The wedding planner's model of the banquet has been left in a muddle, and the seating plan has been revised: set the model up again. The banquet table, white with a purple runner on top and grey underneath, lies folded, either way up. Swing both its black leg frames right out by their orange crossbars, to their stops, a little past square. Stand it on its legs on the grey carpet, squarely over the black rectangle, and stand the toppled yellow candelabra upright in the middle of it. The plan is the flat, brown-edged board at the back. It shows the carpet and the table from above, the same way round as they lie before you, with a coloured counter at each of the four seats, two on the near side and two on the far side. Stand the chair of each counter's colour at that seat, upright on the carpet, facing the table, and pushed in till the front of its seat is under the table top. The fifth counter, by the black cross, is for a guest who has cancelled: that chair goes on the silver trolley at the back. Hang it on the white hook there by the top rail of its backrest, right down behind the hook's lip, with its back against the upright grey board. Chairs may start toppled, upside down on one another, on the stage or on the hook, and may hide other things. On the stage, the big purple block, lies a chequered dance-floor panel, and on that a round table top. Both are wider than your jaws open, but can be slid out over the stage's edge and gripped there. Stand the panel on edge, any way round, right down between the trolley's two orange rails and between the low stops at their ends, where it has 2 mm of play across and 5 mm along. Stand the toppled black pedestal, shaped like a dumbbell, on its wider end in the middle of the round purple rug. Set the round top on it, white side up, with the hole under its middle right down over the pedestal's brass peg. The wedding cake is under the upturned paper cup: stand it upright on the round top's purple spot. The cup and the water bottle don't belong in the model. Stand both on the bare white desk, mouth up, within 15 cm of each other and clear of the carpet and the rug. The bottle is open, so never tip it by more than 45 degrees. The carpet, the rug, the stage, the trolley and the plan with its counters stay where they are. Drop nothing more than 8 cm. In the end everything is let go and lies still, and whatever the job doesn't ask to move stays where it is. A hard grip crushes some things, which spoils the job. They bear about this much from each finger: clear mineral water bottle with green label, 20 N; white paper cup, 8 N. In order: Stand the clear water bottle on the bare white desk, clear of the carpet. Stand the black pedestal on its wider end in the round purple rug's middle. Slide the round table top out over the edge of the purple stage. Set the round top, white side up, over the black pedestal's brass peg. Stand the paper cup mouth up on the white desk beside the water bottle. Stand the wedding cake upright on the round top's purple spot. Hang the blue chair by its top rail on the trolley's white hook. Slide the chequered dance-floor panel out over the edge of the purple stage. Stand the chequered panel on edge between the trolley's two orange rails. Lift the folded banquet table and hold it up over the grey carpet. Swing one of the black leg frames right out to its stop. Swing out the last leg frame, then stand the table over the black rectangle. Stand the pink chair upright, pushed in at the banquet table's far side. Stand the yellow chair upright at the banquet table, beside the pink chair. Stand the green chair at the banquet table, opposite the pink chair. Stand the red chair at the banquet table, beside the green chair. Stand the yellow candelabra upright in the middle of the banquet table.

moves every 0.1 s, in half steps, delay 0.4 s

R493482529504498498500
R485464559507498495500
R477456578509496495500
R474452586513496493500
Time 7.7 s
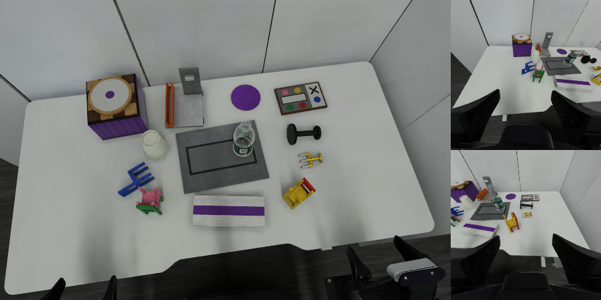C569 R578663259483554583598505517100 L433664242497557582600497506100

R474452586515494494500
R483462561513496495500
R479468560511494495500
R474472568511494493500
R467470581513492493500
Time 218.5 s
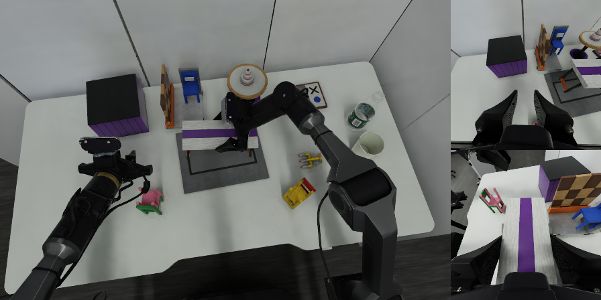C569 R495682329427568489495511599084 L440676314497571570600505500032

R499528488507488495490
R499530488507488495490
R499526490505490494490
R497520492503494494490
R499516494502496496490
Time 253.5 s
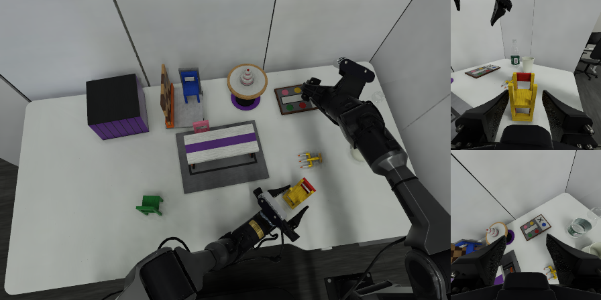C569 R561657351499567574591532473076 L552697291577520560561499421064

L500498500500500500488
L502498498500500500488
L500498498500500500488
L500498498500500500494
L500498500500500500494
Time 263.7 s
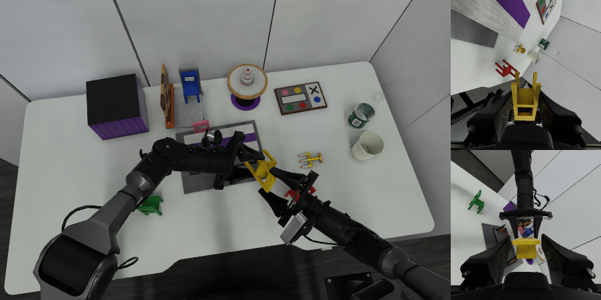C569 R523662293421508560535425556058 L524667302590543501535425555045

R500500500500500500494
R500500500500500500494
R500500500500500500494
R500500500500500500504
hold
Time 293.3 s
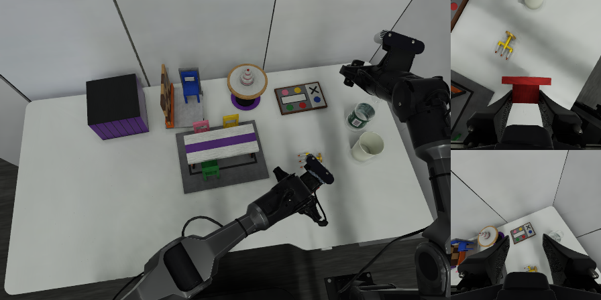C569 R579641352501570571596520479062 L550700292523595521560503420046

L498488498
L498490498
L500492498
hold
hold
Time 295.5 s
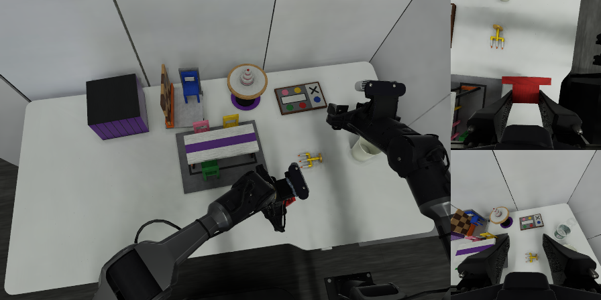C569 R568648332484566574598517506062 L533695288530594515524508403046

R454520425513470495500 L459508489506530499500
R454520427513472495500 L459508489506528501500
R456522427511472495500 L459508489504530500500
R456522425511470495500 L457508489504530500500
R458522427511472495500 L457508489504530500500
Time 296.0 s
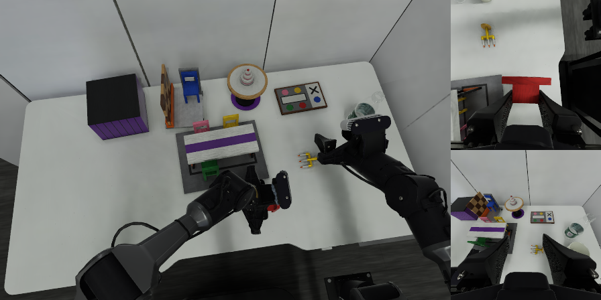C569 R559652316470561573595513528062 L524695286533594511503511401046

R456524427511472495500 L453510487504530500500
R456524427511472495500 L454510483504530502500
R458524429511472495500 L454510483502530502500
R456526427510472497500 L454510481502530502500
R456528427510472497500 L452510481502532502500
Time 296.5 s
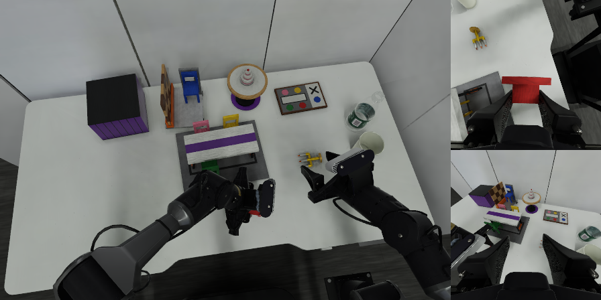C569 R550656301457557570588508547062 L516695285536593507482514403046

R457528431510472497500 L454512481502530502500
R459528433511472495500 L468510484500520502500
R455530433511472495500 L483510488498510502500
R465524448508480497500 L493508489
R463526450508478499500 L495508489
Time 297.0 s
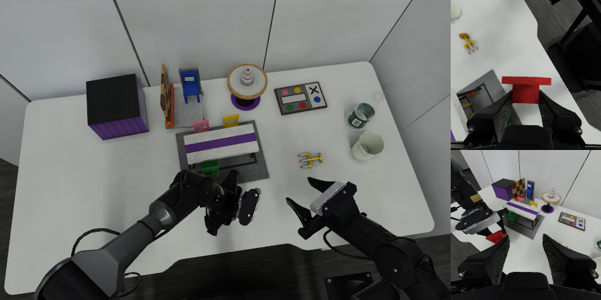C569 R540661286445554563576502565062 L507695284537593503462519409046

R458530447508472499500 L495508489
R463526454508476501500 L495508489
R457534467508478501500 L495508491
R452540479508480499500 L496506496
R449544484508480497500
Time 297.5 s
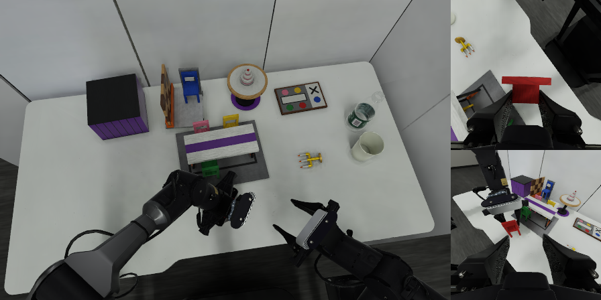C569 R532666274435553555562495578062 L505695283538593502456520412046

R463532488506486499500
R472526499504492500500
R479524508
R481524512502498500500
R483520510
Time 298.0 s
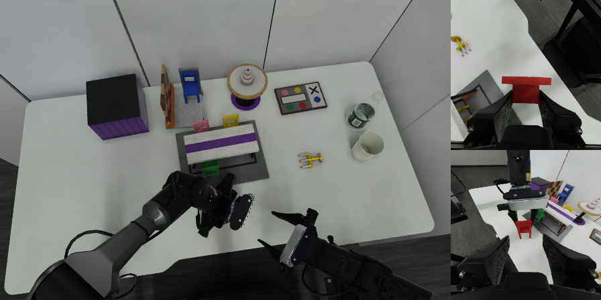C569 R523672268428550547550491586062 L504696282537593501456518412046

R487518509
R491516509
R491514509
R489512509
R489512507502498500500
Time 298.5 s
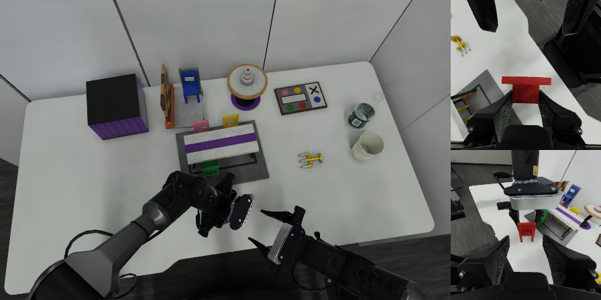C569 R518677270427551546547489587062 L504696282537593501456518412046

R493506505
R496500502
hold
hold
hold
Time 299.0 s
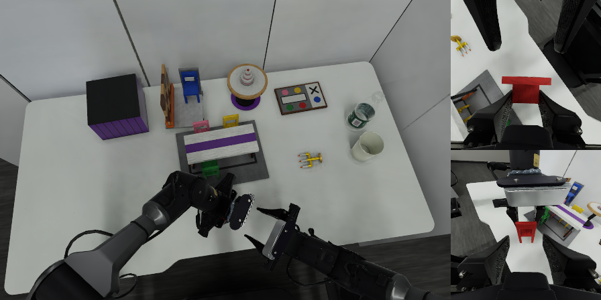C569 R516680272427551546547489588062 L504696282537593501456518412046

R483508508
R474516513
R472516515
R474512515
R477510512
R479508510
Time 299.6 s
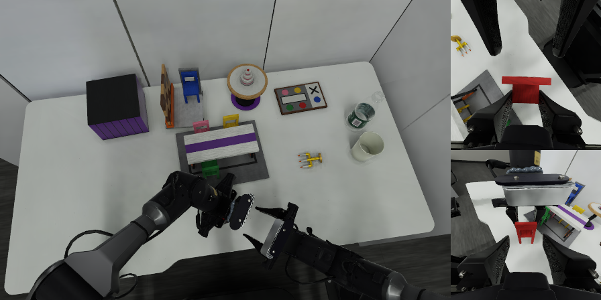C569 R515681273427551546547488588062 L504696282537593501456518412046

R481506510
R485502506
R485502504
R485504504
R483506506
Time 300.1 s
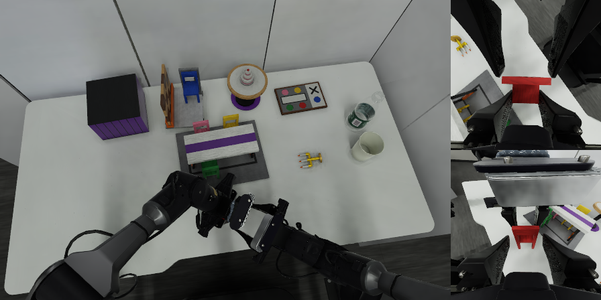C569 R511685276427551546547488588062 L504696282537593501456518412046

R487504505
R492500501
R494498499
R496498498
R496498500
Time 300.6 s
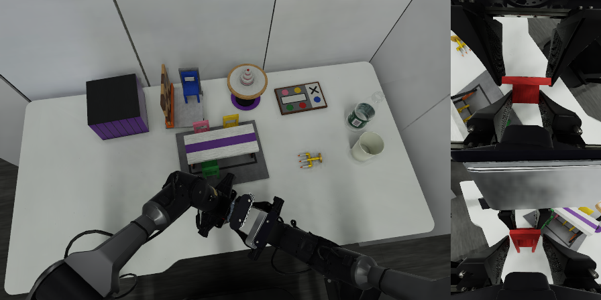C569 R509686277428551546547488587062 L504696282537593501456518412046

R496498498
hold
R498498498502498500494
R500498500502500500494
R500500500502500500488
R500500500500500500488
R500502500500500500488
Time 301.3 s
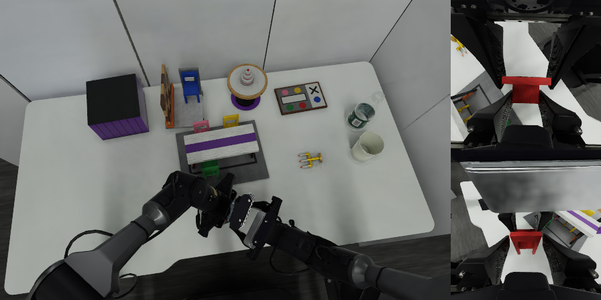C569 R508686277427551546547488588061 L504696282537593501456518412046

R500502500500500500488
R502502500500500500488
R502502500500500500494
R500502498498500500494
R500502498498500500494
